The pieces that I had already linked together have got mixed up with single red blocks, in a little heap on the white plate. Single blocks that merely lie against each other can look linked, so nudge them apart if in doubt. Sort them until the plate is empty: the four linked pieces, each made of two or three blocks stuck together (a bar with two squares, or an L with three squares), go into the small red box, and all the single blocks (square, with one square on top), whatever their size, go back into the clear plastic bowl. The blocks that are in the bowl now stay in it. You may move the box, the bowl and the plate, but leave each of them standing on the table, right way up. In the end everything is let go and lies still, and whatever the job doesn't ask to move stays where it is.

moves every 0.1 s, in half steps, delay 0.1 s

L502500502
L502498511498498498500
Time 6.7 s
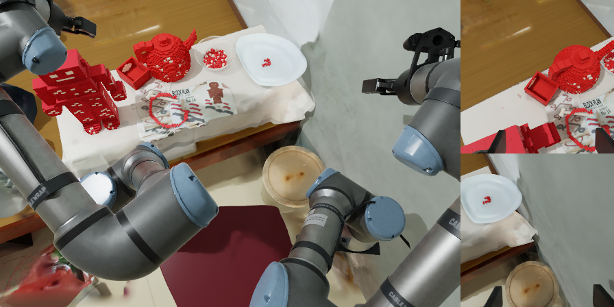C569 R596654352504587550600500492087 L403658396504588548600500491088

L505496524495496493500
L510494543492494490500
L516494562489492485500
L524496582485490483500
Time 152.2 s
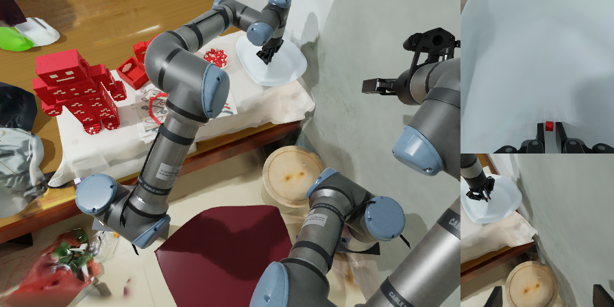C569 R596654352504587550600500492087 L544759455500600500575500566009

L500500500500500500492
L500500500500500500494
L500500500500500500494
L500500500500500500494
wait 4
L492454500
L484408501
L461366500497494514494
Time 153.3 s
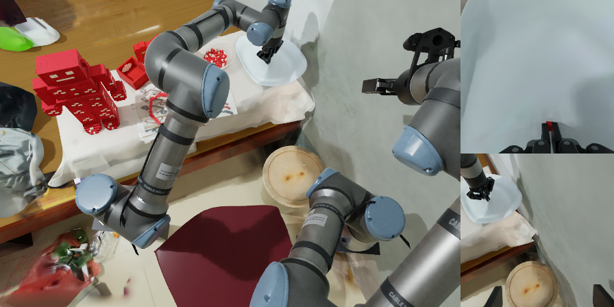C569 R596654352504587550600500492087 L543758455499600499575501566006

L442332504498488528494
L448362504499488526494
L436358503497484536494
L431354500497482542494
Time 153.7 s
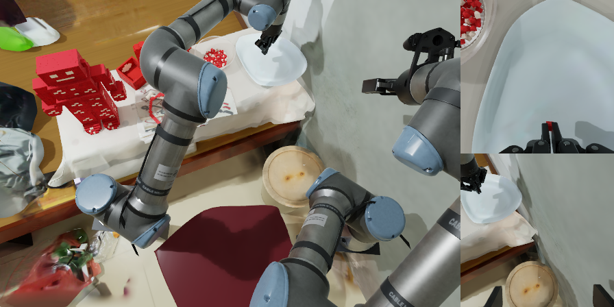C569 R596654352504587550600500492087 L537741456489599498572509569006

L443382501497486536494
L457418499499490526494
L474452499499494516494
L488474500500498508494
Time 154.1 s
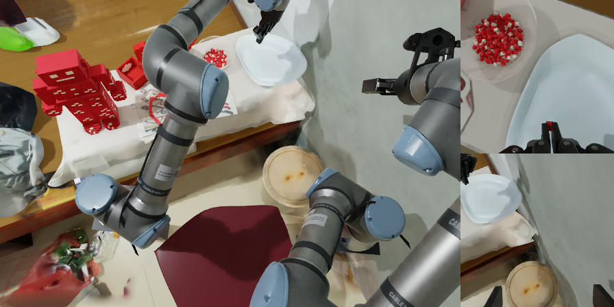C569 R596654352504587550600500492087 L531728456476597496566519573006

L494488499
L498494500
hold
hold
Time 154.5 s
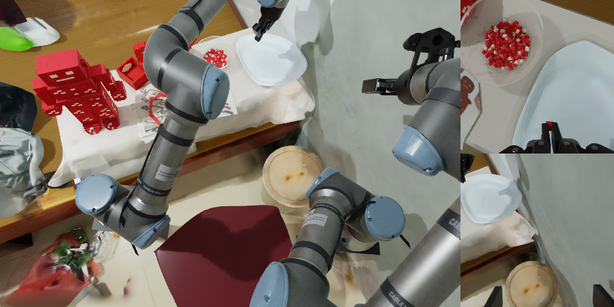C569 R596654352504587550600500492087 L530726456474597496565520573006

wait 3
L493508503498498500494
L467526510498494500494
L431552519498490500494
L387580524500484500494
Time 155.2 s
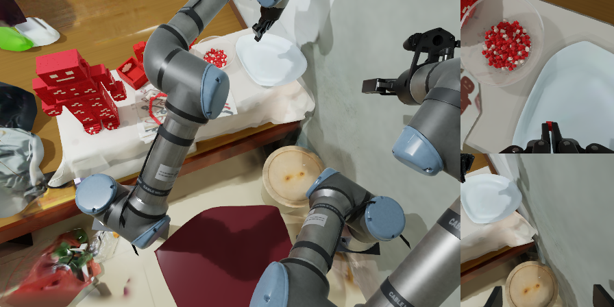C569 R596654352504587550600500492087 L528729456474596495564521574006

L351596521500480498494
L327608509502478498494
L319610496500476498494
L332600484500478500494
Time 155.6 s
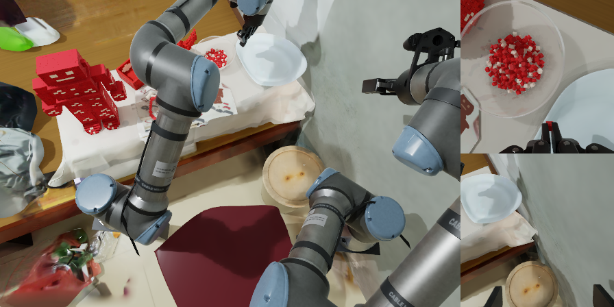C569 R596654352504587550600500492087 L511741459475597493558521579006

L367578481500482500494
L409550484500488500494
L445526489500494500494
L471510494
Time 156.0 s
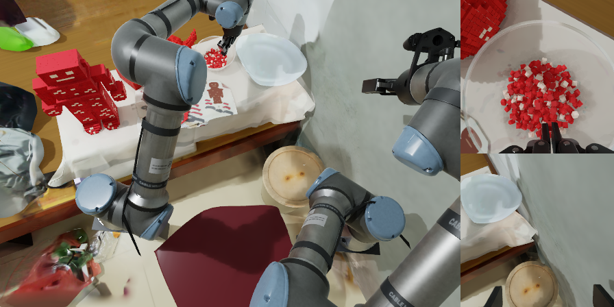C569 R596654352504587550600500492087 L496751457475597491553521583006

L486502497
L492498500
L496496501
L498494502
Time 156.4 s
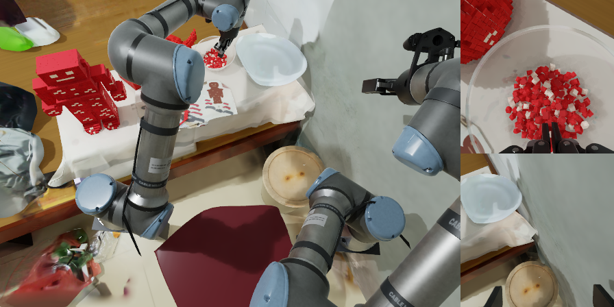C569 R596654352504587550600500492087 L494751456475597491552521583006

L498496502
hold
hold
hold
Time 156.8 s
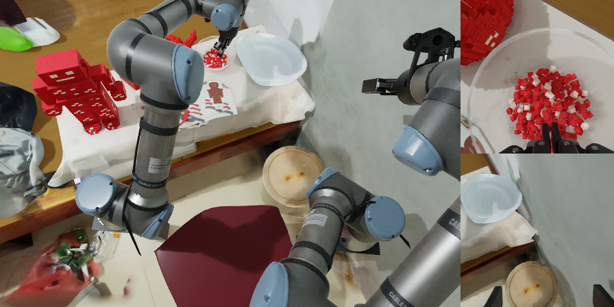C569 R596654352504587550600500492087 L494751456475597491552521583006

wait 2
L502500500500500500522
L502498500500500500522
L502498500500500500522
L502496500500500500522
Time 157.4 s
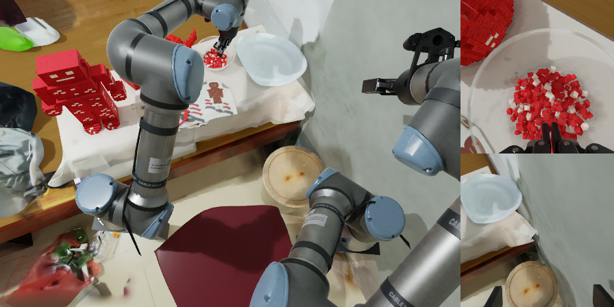C569 R596654352504587550600500492087 L494751456475597491552521583010

L510462502500500500518
L519426506
L529392508
L534368511
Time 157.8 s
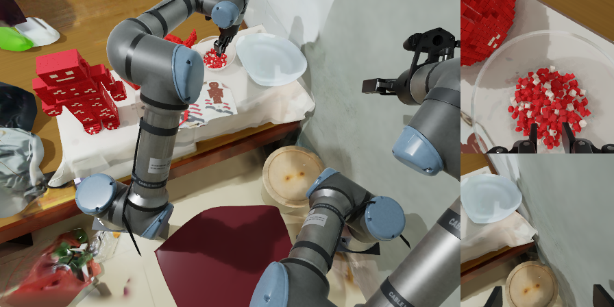C569 R596654352504587550600500492087 L495746457475597491552521583028

L539356510
L541352510
L531386508
L524420505
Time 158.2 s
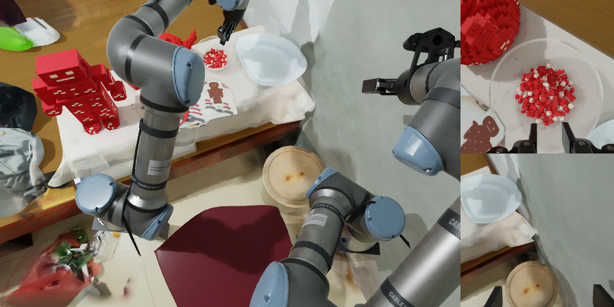C569 R596654352504587550600500492087 L499729458475597491552521583028

L514454503
L508478500
L504492499
hold
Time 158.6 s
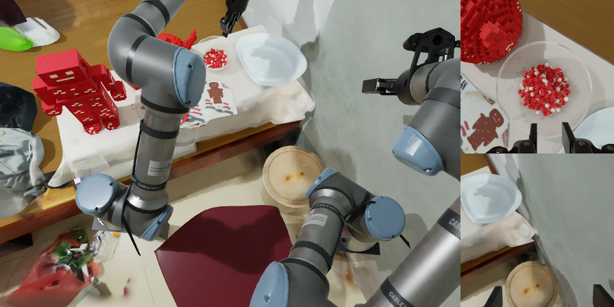C569 R596654352504587550600500492087 L501723459475597492552520583028

hold
hold
hold
hold
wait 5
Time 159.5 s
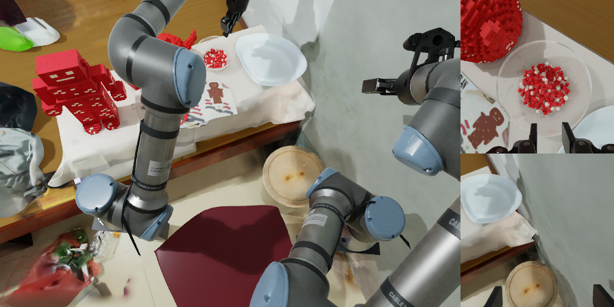C569 R596654352504587550600500492087 L501723459476597491552521583028

hold
hold
hold
hold
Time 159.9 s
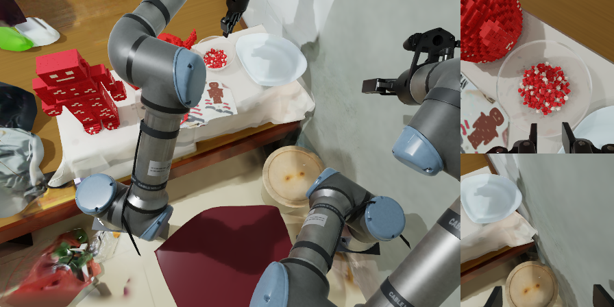C569 R596654352504587550600500492087 L501723459475597491552521583028

hold
hold
hold
hold
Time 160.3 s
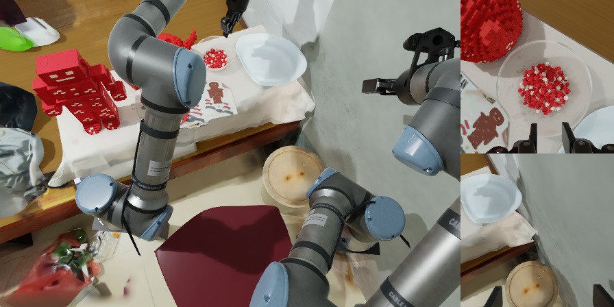C569 R596654352504587550600500492087 L501723459475597491552521583028

done
